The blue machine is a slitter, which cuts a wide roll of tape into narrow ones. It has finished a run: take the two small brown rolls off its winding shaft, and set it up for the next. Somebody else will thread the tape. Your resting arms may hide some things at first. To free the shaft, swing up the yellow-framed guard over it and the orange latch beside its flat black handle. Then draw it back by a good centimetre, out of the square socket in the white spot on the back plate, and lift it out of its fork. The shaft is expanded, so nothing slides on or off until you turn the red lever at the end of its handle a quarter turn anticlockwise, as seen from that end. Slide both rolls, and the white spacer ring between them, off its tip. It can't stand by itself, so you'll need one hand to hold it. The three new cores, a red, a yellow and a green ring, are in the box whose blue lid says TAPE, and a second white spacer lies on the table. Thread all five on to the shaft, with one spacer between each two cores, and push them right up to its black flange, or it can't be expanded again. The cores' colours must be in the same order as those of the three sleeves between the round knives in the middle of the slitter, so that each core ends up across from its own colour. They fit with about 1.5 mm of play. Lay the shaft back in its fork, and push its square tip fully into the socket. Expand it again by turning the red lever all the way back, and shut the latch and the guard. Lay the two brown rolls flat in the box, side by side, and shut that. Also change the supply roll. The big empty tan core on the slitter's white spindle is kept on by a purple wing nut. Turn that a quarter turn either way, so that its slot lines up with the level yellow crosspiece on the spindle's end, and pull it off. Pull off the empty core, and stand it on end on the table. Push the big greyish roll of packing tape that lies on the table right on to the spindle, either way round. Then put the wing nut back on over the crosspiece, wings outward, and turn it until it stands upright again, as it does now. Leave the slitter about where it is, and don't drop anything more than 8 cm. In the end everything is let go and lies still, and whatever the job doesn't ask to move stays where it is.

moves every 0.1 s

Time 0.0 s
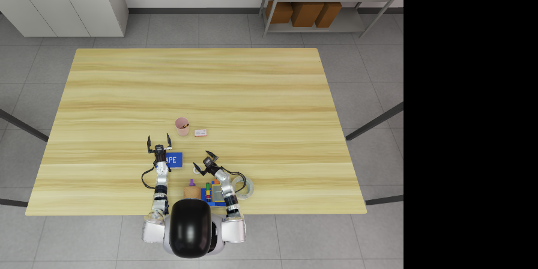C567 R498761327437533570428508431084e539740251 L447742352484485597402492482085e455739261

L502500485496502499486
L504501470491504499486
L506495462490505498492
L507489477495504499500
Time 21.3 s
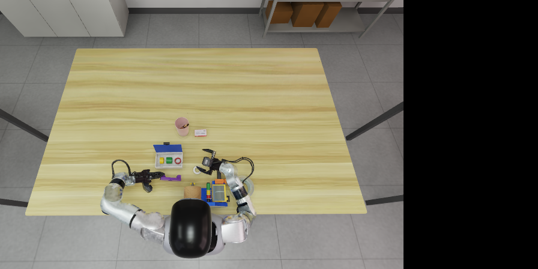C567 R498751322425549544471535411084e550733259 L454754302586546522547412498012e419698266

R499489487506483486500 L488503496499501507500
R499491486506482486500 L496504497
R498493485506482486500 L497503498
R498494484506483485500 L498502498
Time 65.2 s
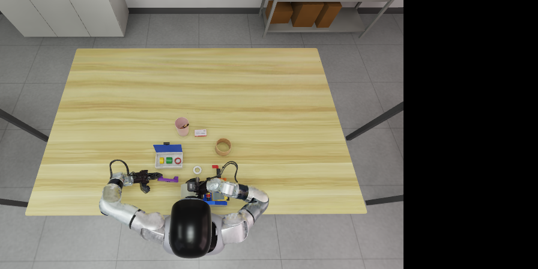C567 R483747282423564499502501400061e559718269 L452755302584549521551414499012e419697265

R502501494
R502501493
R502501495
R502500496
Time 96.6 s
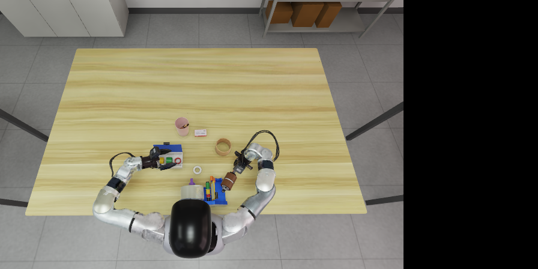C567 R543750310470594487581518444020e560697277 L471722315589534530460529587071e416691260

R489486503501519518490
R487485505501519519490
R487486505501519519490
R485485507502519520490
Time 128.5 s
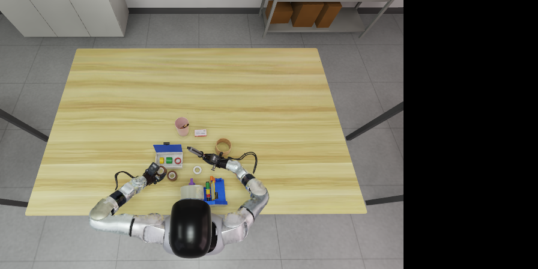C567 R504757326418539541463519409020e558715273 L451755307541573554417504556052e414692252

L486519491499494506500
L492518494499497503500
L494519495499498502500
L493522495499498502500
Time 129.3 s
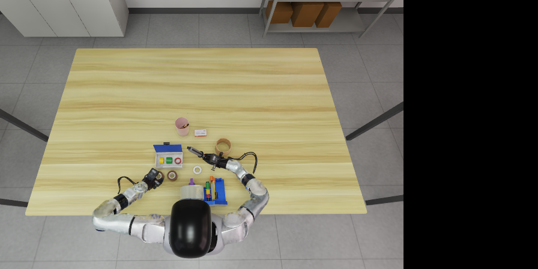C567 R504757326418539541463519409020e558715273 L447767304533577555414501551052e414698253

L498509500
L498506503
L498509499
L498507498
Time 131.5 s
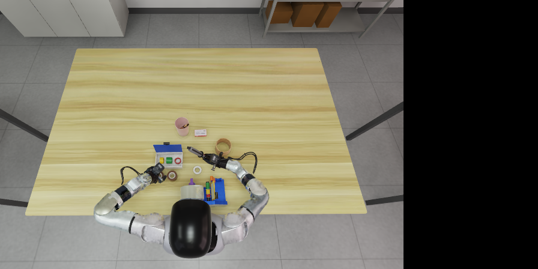C567 R504757326418539541463519409020e558715273 L451761308529585544427490567061e416697258

L502498510493514517500
L501497511493514517495
L501498511493514517500
L501498511493514517500
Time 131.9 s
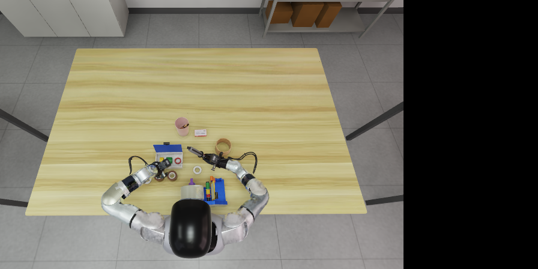C567 R504757326418539541463519409020e558715273 L454760312521593531444485582056e420698268

L501497511494514517500
L501496512494514517495
L501496513494514517495
L502496514495514517494
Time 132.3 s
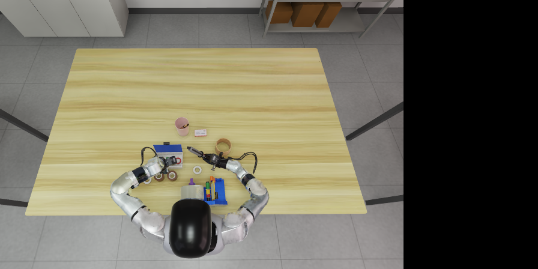C567 R504757326418539541463519409020e558715273 L457759315508598520465484592051e428696278

L501495514495514517500
L502495514495514516495
L502494514495514516500
L502496515496514516500
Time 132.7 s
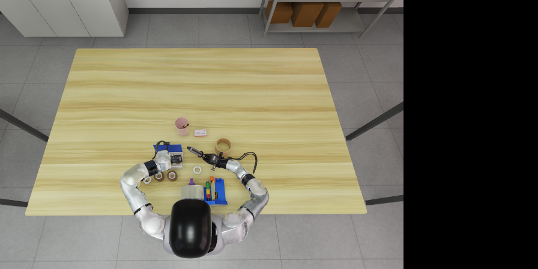C567 R504757326418539541463519409020e558715273 L459759318493599512486487598045e437693285

L502496515496515516500
L500501515498509511500
L498503514501504506500
L498504513502501502500
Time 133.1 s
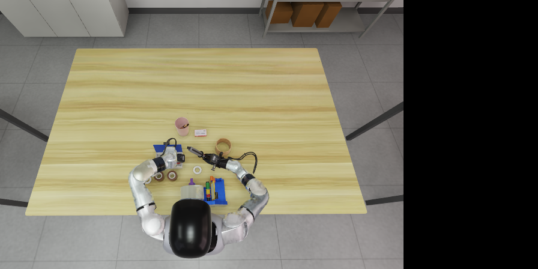C567 R504757326418539541463519409020e558715273 L459761321483598509498490600045e444693288

L500504510
L501503510
L501503510
L501503510502500502500
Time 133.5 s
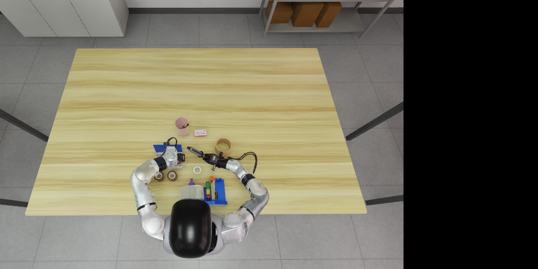C567 R504757326418539541463519409020e558715273 L459764322483598509499491600045e445696288

L501501509
L501498507
L500496506
L501496505
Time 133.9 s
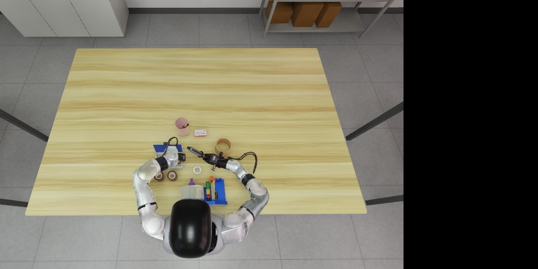C567 R504757326418539541463519409020e558715273 L459765323482598509499491600045e447697289

L501496505
L501496505
L500496505
L500496504
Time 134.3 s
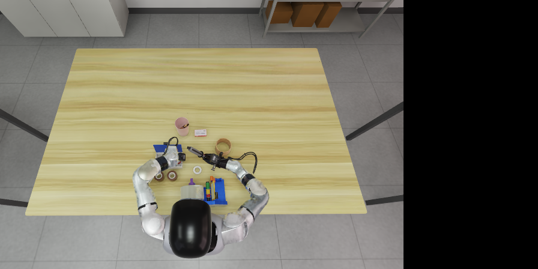C567 R504757326418539541463519409020e558715273 L459764324482598510499490599045e447696289

L500497503
L500499502
L500499501
hold
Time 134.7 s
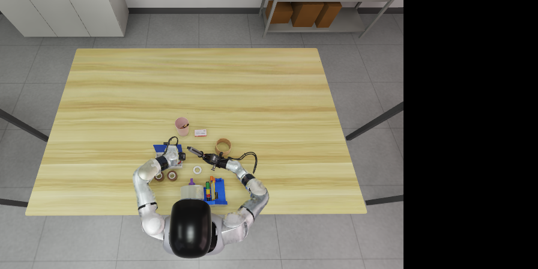C567 R504757326418539541463519409020e558715273 L459764324482598511498489599045e447696289

hold
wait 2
L499507500500500499495
L497514500500500499495
L496518500
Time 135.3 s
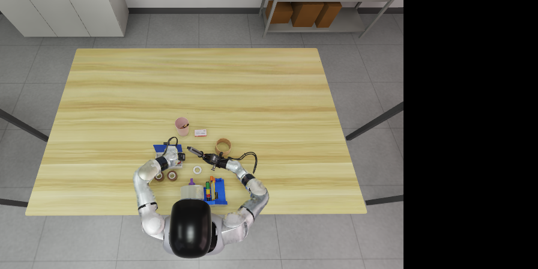C567 R504757326418539541463519409020e558715273 L459766324482598510499489599041e447698289

L496517501
L497515502
L496515502
L497510501500500501494
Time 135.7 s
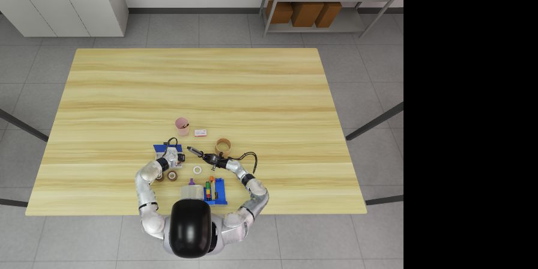C567 R504757326418539541463519409020e558715273 L458771325483598511499489599040e448701289

L497506500499500501494
L498503499499500500488
L498502499499499500488
L499502498500499500488
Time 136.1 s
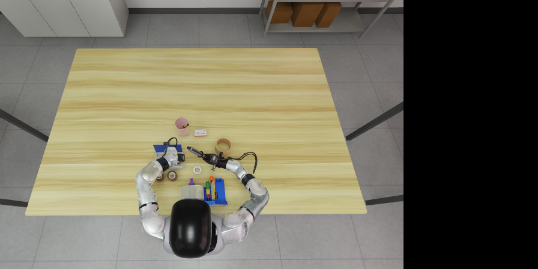C567 R504757326418539541463519409020e558715273 L458772325482598511499489599034e448702289

L498502498500499500494
L499502498499500500494
L499487496499500500494
L499471495499500500504
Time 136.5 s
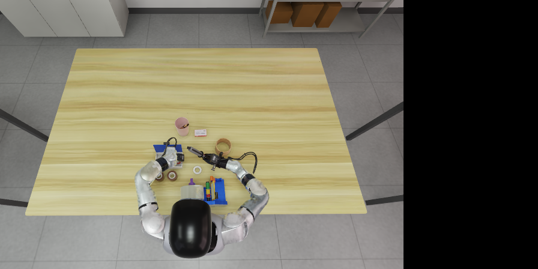C567 R504757326418539541463519409020e558715273 L457769325482598511499489599034e447700288

L502463495500499496500
L505466494500498493500
L509475496501496486500
L513480499502496481500
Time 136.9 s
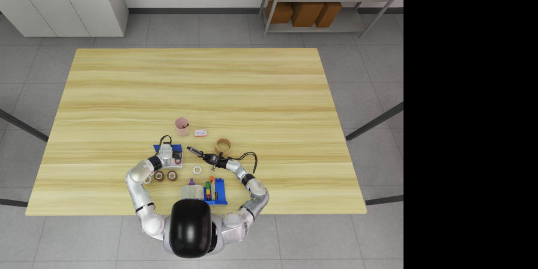C567 R504757326418539541463519409020e558715273 L456758324490599511493488599034e440692286

L515483501503495477500
L516483501503495476500
L517483501503495476500
L517482502504496476500
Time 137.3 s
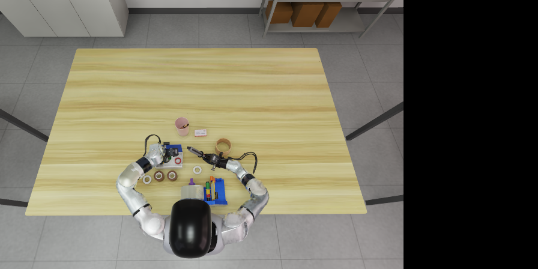C567 R504757326418539541463519409020e558715273 L459753324515598514481488598034e433691282

L517482502504496476500
L517481503504495476500
L518480503504495476500
L517479503504495475500
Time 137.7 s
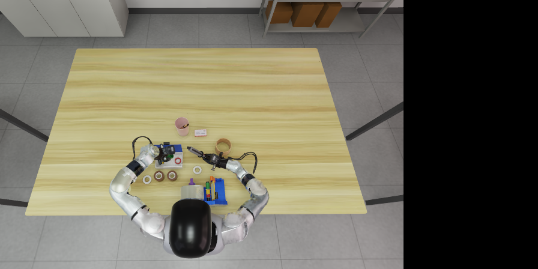C567 R504757326418539541463519409020e558715273 L462749325538590520471492595034e427692277

L517478503504495475500
L517477503504495475500
L516477504505494476500
L515476504505494475500
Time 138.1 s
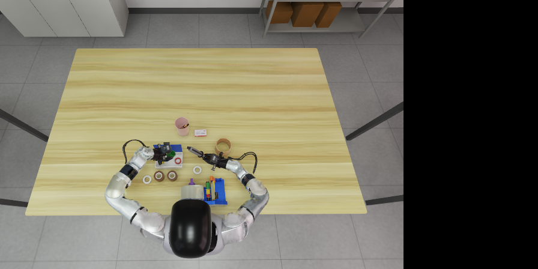C567 R504757326418539541463519409020e558715273 L466744325559577526462498592034e423694273

L515476504505494475500
L515474504505495475500
L514474505505494476500
L513474504505494475500e494512490
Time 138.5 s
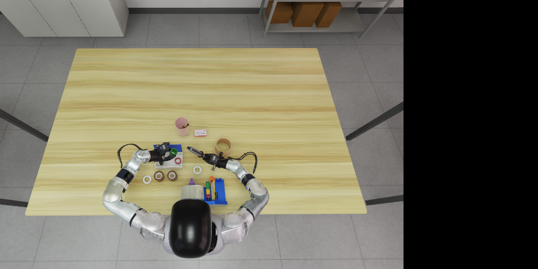C567 R504757326418539541463519409020e558715273 L469738325574558534455506589034e421697269

L512474504505494475500e495513490
L512472505506494475500
L513469506506494475500
L512471504505493475500
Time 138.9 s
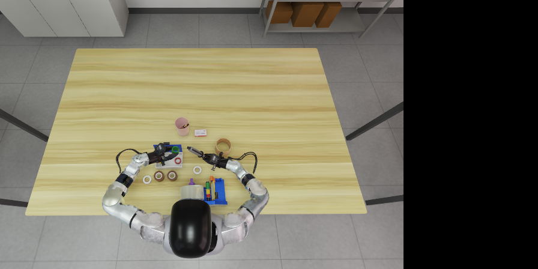C567 R504757326418539541463519409020e558715273 L472733326584535542450516585034e419702266

L511472504505493475500
L510472504505493475500
L509472504505493476500
L508473504505493476500
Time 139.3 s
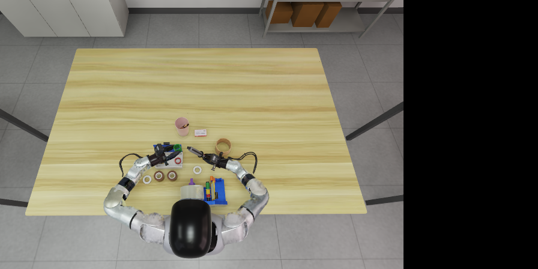C567 R504757326418539541463519409020e558715273 L475727327586511550449526582034e419706264

L508473503505493476500
L507473503505493475500
L506474503505493476500
L506476503505492476500
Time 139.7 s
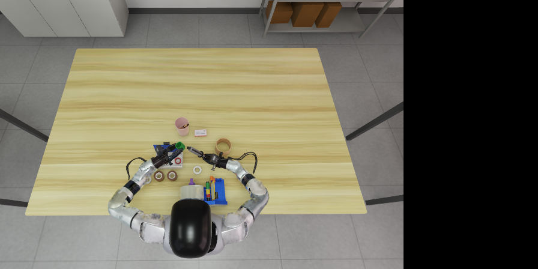C567 R504757326418539541463519409020e558715273 L479721328581486557451537579034e421712264

L506484502504494483500
L506491501503496490500
L505497501502498495500e506512499
L505500500501499496500e506511498
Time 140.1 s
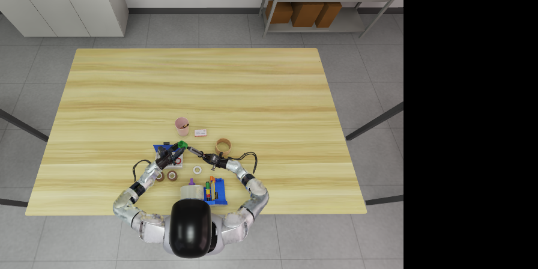C567 R504757326418539541463519409020e558715273 L481719328576475560453541578034e424718264

L505501500
L505500500501499498500
L505500500
L503499499
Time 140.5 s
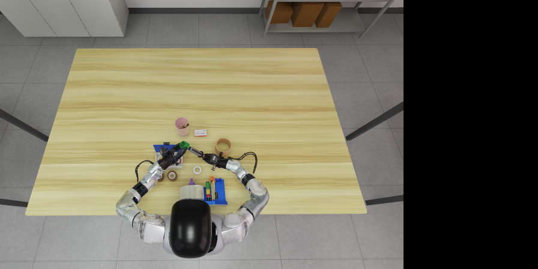C567 R504757326418539541463519409020e558715273 L483720329575473560453542578034e425720264

L501498499
L500497499
L500497499
L500497499
L500497499
L500497499
L500497499
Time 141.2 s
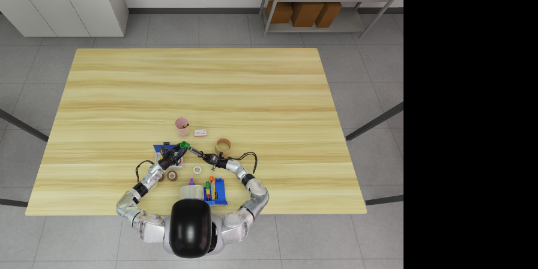C567 R504757326418539541463519409020e558715273 L484720328575473560453542578034e426720264

hold
hold
hold
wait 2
L503505499
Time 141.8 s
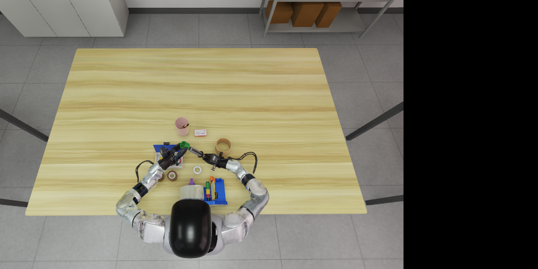C567 R504757326418539541463519409020e558715273 L484719328575473560453542578034e426721264

L506509498
L508514498
L509516499
L511518499
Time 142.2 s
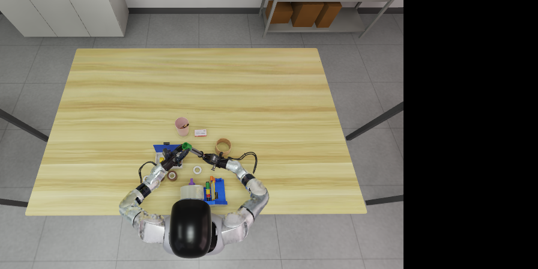C567 R504757326418539541463519409020e558715273 L486723328574472561453542577034e428723264

L512519498
L515523497
L518526496
L517526497
